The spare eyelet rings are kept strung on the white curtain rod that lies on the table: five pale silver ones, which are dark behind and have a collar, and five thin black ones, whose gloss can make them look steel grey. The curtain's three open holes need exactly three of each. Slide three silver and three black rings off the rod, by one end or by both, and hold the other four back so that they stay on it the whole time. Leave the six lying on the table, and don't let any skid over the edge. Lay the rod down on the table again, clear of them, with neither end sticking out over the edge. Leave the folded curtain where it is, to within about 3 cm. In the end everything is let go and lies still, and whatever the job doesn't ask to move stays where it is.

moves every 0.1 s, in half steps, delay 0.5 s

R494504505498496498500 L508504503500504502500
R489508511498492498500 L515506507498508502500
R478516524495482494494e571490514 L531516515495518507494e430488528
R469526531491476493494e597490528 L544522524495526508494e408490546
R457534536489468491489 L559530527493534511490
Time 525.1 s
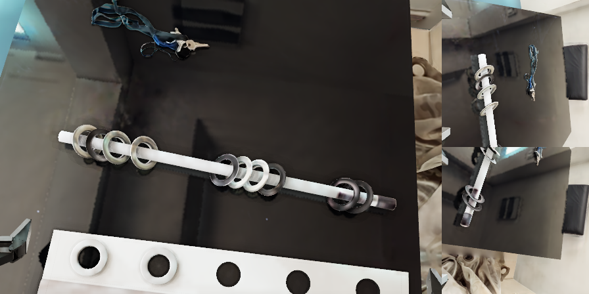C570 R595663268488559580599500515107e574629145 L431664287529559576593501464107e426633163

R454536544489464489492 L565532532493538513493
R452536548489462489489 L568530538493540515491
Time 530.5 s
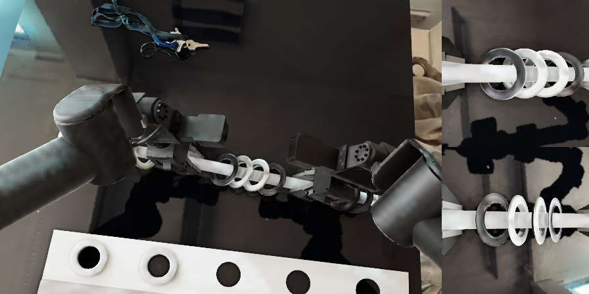C570 R548711306457590508519500598022e610637231 L499710316540591491481499402022e419638264

R462466568506496518484 L458432548504492518487
R461472560503496516500 L460446544503494516500
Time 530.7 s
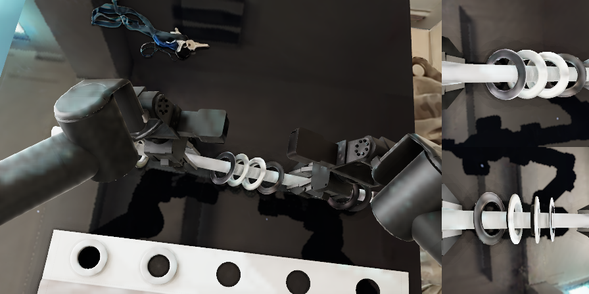C570 R546709309453588507518501598022e609637233 L496706318536593492482498402022e419637265

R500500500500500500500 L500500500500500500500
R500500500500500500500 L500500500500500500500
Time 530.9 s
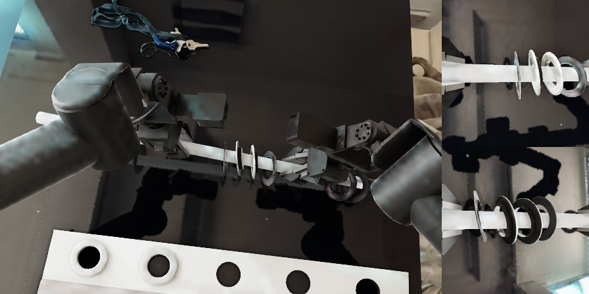C570 R542705315447584507514501599019e606638236 L493699323529596494485499401018e418633269

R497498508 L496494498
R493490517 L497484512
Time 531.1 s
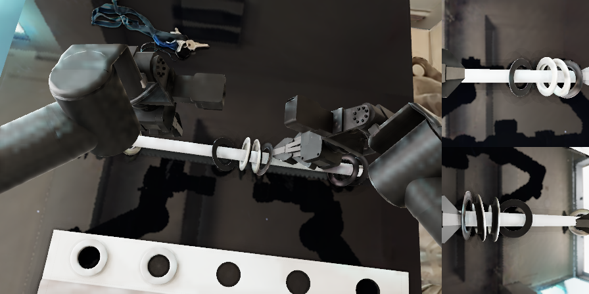C570 R537702320441580506511501599000e603638240 L489692327523597496488499401000e418629272

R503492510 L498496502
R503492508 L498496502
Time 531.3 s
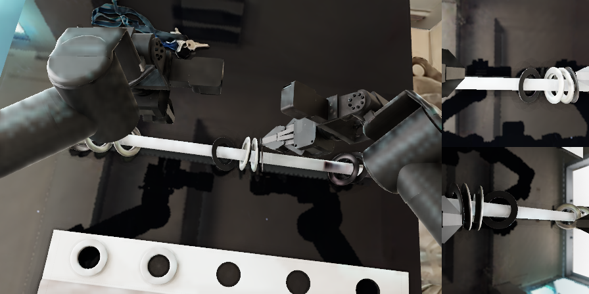C570 R534701324438578505510501600000e600638243 L486688330519598498489500401000e419627274

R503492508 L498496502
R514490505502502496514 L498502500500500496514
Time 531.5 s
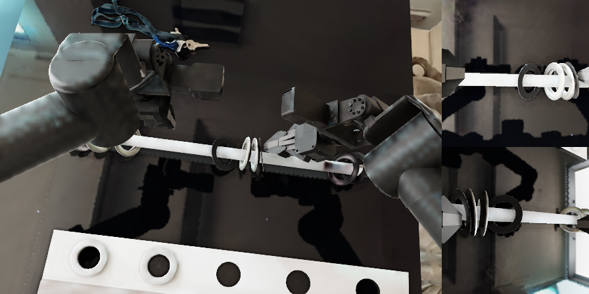C570 R534702322438578505509502600000e600639242 L486689329519598496489498401000e419627274

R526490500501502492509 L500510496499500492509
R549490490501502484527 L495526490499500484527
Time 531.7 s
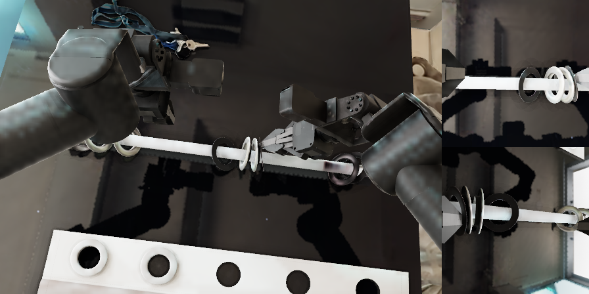C570 R533702323437578505509502600000e599639243 L486688330519598497489499401000e419627274

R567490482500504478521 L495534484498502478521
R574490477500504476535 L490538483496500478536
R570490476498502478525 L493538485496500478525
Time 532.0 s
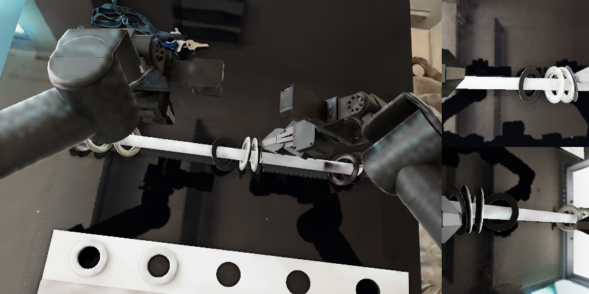C570 R534701323438578505510501600002e600638243 L487688330520598497488499401002e418627274

R553494481498502482524 L493530489496500482524
R537496489501502488513 L489522491497498488513
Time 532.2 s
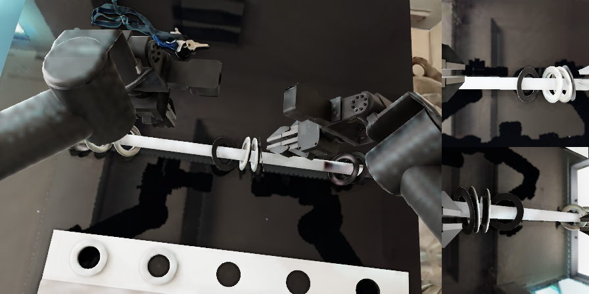C570 R539700322442581505511501599015e603637242 L487690329525597497487500401015e417628271

R516496495501500494507 L494510497499498494507
R506498497 L494504499
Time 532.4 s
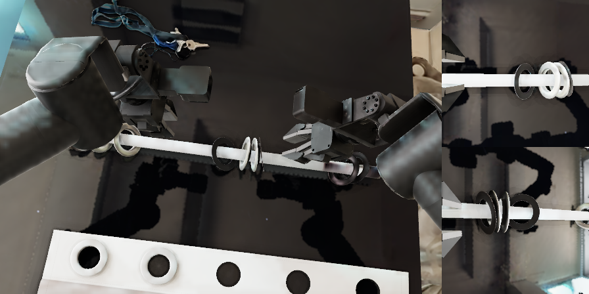C570 R545699321448585506512500599031e606636240 L487693328531595496487500401031e415630269

hold
hold
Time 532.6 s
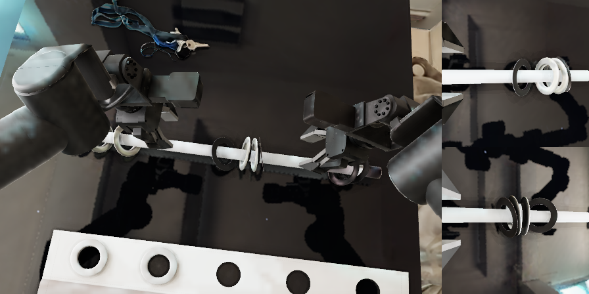C570 R552699319454589506513500599050e609634238 L487696326538592495486500401050e413632266

hold
hold
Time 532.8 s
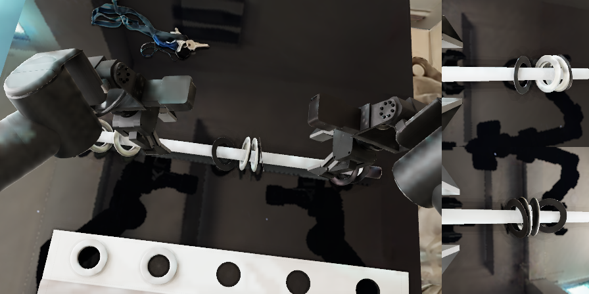C570 R555698318458590507514499599059e611633237 L486698326542591494486500401059e412633264

hold
hold
